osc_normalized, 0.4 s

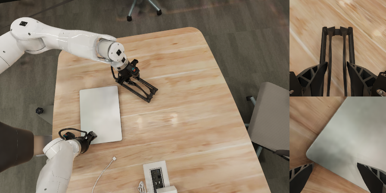R 287 -24 28, 18 13 -97, 78 58 23, 82. L 564 254 102, 34 -31 -89, -66 -75 0, 36. Camera 566 -44 971, 4 24 -97, 99 -14 1

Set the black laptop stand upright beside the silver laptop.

[0.000, 0.000, 0.000, 0.000, 0.000, 0.000, -1.00, -0.176, 0.264, 0.019, -0.005, -0.012, -0.103, 1.00]
